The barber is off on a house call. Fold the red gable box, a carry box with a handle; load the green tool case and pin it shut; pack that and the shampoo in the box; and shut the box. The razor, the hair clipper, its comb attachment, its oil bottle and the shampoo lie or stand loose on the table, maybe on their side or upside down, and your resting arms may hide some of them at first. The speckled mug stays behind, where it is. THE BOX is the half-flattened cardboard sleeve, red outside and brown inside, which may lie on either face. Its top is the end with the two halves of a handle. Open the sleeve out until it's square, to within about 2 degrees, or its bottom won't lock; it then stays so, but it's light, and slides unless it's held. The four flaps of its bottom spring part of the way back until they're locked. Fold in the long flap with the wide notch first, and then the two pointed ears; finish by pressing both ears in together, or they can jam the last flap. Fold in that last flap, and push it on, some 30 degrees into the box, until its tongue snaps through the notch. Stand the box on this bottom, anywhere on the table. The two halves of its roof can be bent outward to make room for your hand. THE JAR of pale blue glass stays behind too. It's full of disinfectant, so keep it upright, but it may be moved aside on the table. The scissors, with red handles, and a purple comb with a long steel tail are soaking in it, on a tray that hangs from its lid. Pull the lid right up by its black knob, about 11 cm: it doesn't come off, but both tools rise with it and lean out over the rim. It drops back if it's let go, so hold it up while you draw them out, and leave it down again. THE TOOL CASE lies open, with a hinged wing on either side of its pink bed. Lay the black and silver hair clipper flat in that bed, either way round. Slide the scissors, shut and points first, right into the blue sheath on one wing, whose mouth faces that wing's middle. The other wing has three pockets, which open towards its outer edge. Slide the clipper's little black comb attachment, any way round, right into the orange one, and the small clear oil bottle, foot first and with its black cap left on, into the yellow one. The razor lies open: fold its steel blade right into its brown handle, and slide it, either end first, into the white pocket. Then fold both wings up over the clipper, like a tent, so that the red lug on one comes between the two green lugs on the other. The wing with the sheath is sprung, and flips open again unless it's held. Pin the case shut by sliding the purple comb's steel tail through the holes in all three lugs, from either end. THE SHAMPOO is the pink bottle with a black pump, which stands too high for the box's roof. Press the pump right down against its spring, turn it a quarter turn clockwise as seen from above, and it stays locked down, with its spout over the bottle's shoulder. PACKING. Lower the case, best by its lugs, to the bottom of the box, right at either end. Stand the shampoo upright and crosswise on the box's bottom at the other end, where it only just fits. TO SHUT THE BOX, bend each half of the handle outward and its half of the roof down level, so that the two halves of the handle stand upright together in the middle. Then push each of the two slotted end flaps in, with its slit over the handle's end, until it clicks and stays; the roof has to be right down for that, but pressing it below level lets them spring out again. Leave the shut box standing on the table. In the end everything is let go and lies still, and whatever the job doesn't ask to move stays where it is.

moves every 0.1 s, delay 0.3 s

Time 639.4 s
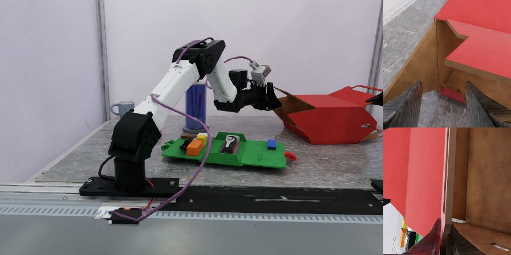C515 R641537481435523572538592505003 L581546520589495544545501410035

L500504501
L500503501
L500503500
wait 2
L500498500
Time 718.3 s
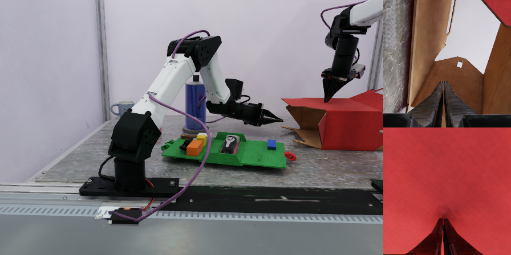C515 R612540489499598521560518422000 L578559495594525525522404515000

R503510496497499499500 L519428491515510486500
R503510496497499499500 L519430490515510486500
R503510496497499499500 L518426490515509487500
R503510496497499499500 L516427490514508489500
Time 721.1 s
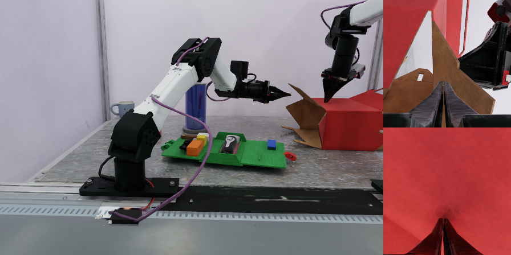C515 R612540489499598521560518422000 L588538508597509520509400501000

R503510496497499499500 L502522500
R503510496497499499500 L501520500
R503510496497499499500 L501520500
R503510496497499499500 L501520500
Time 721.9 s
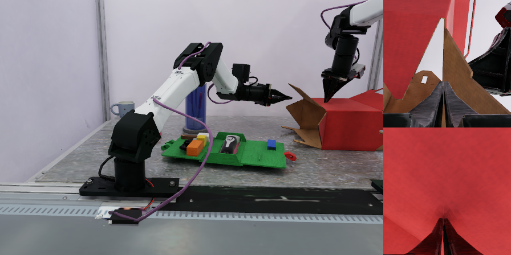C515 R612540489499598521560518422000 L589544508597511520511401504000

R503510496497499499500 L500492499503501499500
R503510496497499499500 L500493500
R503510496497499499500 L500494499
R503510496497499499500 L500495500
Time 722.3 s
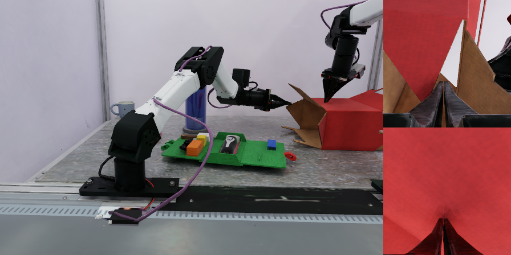C515 R612540489499598521560518422000 L589546508597511519511401502000

R503510496497499499500 L500495500
R503510496497499499500 L500496500
R504510496497499499500 L500497500
R503510496497499499500 L500497500
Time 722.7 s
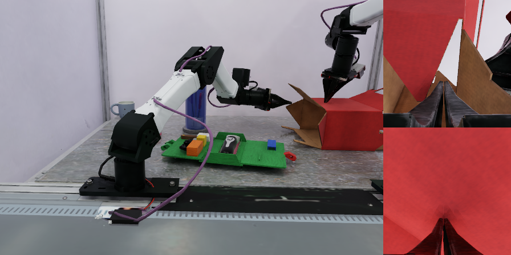C515 R612540489499598521560518422000 L589545508598511519511401502000

R503510496497499499500 L500498500
R503510496497499499500 L500498500
R503510496497499499500 L500498500
R503510496497499499500 L500498500
R503510496497499499500 L500498500
R503510496497499499500 L500498500
R503510496497499499500 L500498500
R503510496497499499500
R503510496497499499500
R503510496497499499500 L505498499500499499500
R503510496497499499500 L510498498500498498500
R503510496497499499500 L515498497501497497500
R503510496497499499500 L519498497501496496500
R503510496497499499500 L515498499501496496500
R503510496497499499500 L508500503501496497500
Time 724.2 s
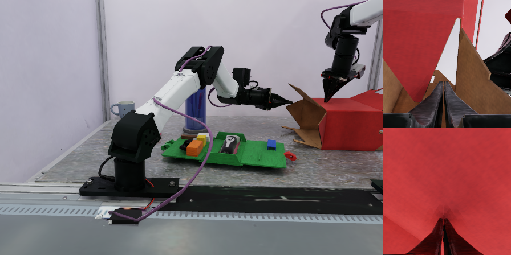C515 R612540489499598521560518422000 L591544507598511518510401502000

R503510496497499499500 L502511506500496498500
R503510496497499499500 L498519508500496498500
R503510496497499499500 L498526507499496499500
R503510496497499499500 L498533507499497499500
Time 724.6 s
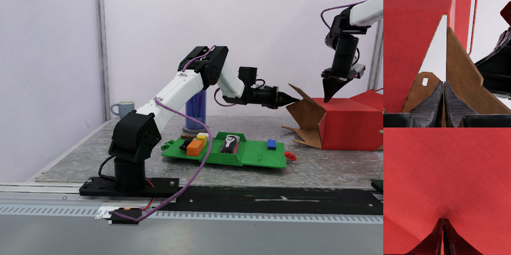C515 R612540489499598521560518422000 L595542505598508519508400500000

R503510496497499499500 L498535506498497500500
R503510496497499499500 L498533506497497501500
R503510496497499499500 L495527509497496501500
R503510496497499499500 L493520513498495500500
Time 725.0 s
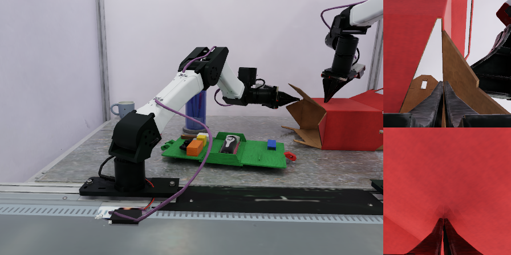C515 R612540489499598521560518422000 L595543505598506520506400498000

R503510496497499499500 L491519518498493500500
R503510496497499499500 L491519520498492500500
R503510496497499499500 L491520522498492500500
R503510496497499499500 L490522524497492500500
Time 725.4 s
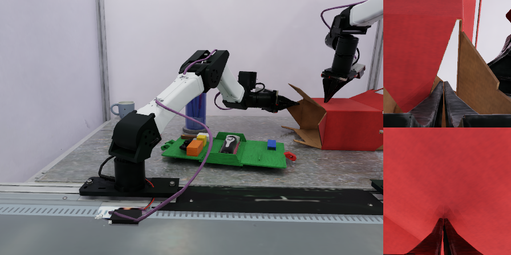C515 R612540489499598521560518422000 L595545506598506520507400499000

R503510496497499499500 L490524526497491500500
R503510496497499499500 L491526525496491501500
R504510496497499499500 L493526523495492501500
R503510496497499499500 L495526521495492502500
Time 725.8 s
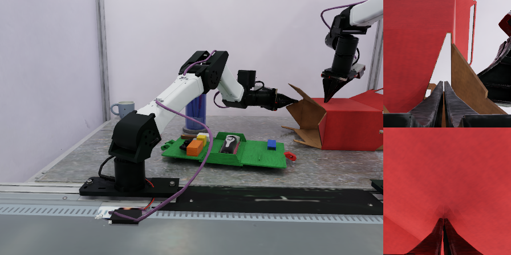C515 R612540489499598521560518422000 L595543510597504525505400497000

R503510496497499499500 L495527519494493502500
R503510496497499499500 L495529519493493502500
R503510496497499499500 L495531519493493502500
R503510496497499499500 L495532519493493503500
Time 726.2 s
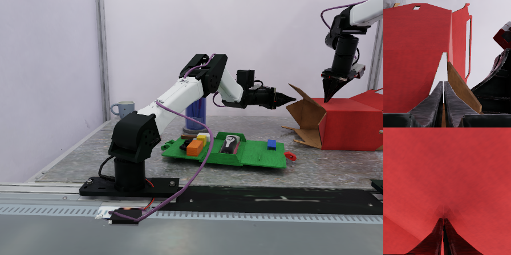C515 R612540489499598521560518422000 L595542514596503528504400496000

R503510496497499499500 L494532516493494503500
R503510496497499499500 L493531513493495503500
R503510496497499499500 L493530511494496502500
R503510496497499499500 L493530510494496502500
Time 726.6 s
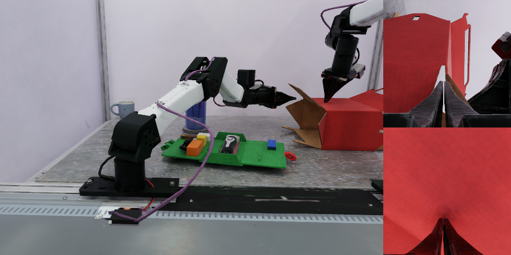C515 R612540489499598521560518422000 L596543517595503531504400496000

R503510496497499499500 L493529510495496502500
R503510496497499499500 L493529509494496502500
R503510496497499499500 L493527508495496502500
R503510496497499499500 L495519506496497501500
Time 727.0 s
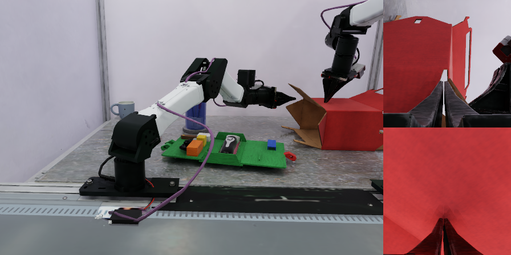C515 R612540489499598521560518422000 L596543518595503532505400497000

R503510496497499499500 L498507502
R503510496497499499500
R503510496497499499500 L502498497
R503510496497499499500 L502498497
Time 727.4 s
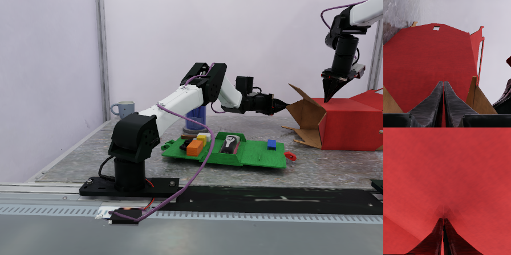C515 R612540489499598521560518422000 L594551520593507536507400502000

R503510496497499499500 L501498497
R503510496497499499500 L500498498
R503510496497499499500 L500498499
R503510496497499499500 L500496499
R503510496497499499500 L501495499
R503510496497499499500 L500495499
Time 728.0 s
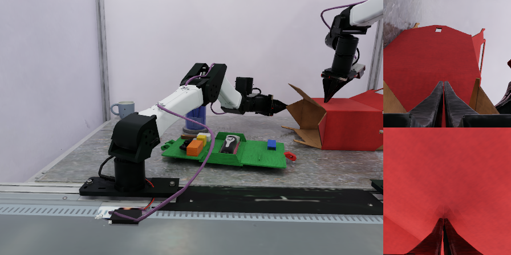C515 R612540489499598521560518422000 L593552520593508536507400503000

R503510496497499499500 L500495499
R503510496497499499500 L500495500
R503510496497499499500 L501494500
R503510496497499499500 L500493500
R503510496497499499500 L500493500
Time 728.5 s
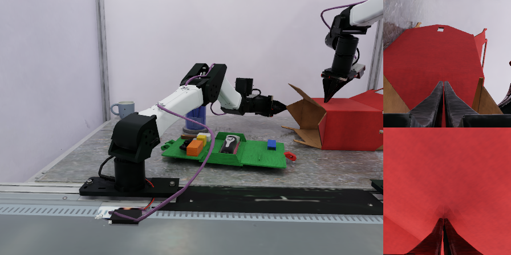C515 R612540489499598521560518422000 L593552520593508536507400503000

R503510496497499499500 L500493500
R503510496497499499500 L501494500
R503510496497499499500 L500495500
R504510496497499499500 L500495501
R503510496497499499500 L500495501
R503510496497499499500 L490497500500500503500
R503510496497499499500 L479499500499500505500
R503510496497499499500 L470502499498499508500
R503510496497499499500 L464501500498499509500
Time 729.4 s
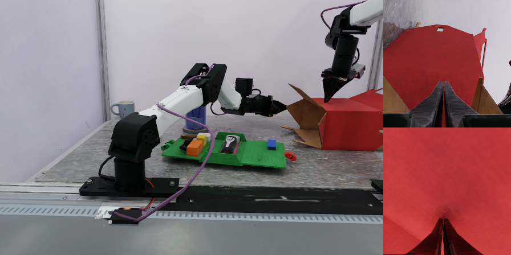C515 R612540489499598521560518422000 L593552520593508536507400503000

R503510496497499499500 L469510497498501512500
R503510496497499499500 L477522490496504515500
R503510496497499499500 L487535482494507517500
R503510496497499499500 L492546477491509519500
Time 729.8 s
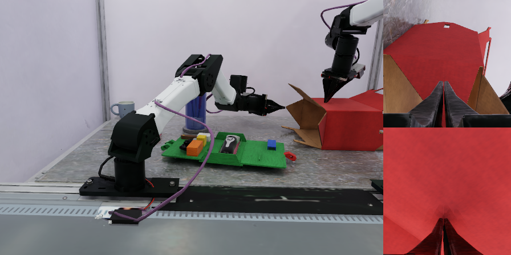C515 R612540489499598521560518422000 L584551521592514538513401505000

R503510496497499499500 L495550473490510519500
R503510496497499499500 L496549472490510519500
R503510496497499499500 L502546474492509515500
R503510496497499499500 L508544476494508512500
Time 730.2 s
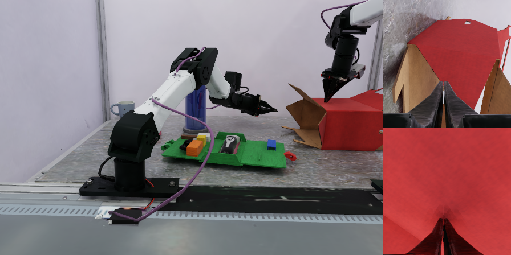C515 R612540489499598521560518422000 L580558518590528534527404507000

R503510496497499499500 L510533481496506508500
R503510496497499499500 L509527486497505505500
R503510496497499499500 L505527490496503504500
R503510496497499499500 L501527494495502504500
